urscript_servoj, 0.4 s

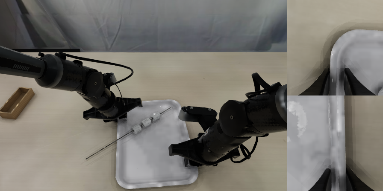R joints 34 102 -36 28 18 4, 228 -120 15, 13 24 -96, 9 -97 -23, 17. L joints -31 116 -66 -4 22 -34, 368 75 16, 31 -19 -93, 10 -97 23, 17. Camera -11 -10 491, 71 2 -71, 2 -100 -2
servoj([0.5997, 1.7776, -0.6349, 0.4890, 0.3159, 0.0712]) # right
rq_move(212) # right
servoj([-0.5420, 2.0173, -1.1481, -0.0686, 0.3880, -0.5859]) # left
rq_move(211) # left

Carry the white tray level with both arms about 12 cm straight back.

servoj([0.5993, 1.7777, -0.6331, 0.4891, 0.3151, 0.0713]) # right
rq_move(243) # right
servoj([-0.5400, 2.0171, -1.1454, -0.0668, 0.3857, -0.5878]) # left
rq_move(241) # left
